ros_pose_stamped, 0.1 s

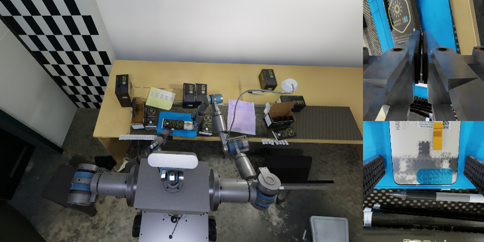R 537 -107 9, 0 17 -99, 100 -3 0, 82. L 453 58 60, 62 -23 -75, -72 23 -66, 1. Camera -129 -25 1307, 48 1 -88, 5 -100 2
right_pose: {position: {x: 0.5370, y: -0.1065, z: 0.0088}, orientation: {x: -0.716, y: -0.693, z: -0.059, w: 0.059}}
right_gripper: {position: 0.0824}
left_pose: {position: {x: 0.4533, y: 0.0579, z: 0.0602}, orientation: {x: -0.548, y: 0.759, z: -0.292, w: 0.198}}
left_gripper: {position: 0.0014}

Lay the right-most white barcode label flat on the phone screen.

right_pose: {position: {x: 0.5371, y: -0.1066, z: 0.0089}, orientation: {x: -0.717, y: -0.693, z: -0.059, w: 0.059}}
right_gripper: {position: 0.0845}
left_pose: {position: {x: 0.4562, y: 0.0511, z: 0.0599}, orientation: {x: -0.514, y: 0.780, z: -0.303, w: 0.187}}
left_gripper: {position: 0.0000}
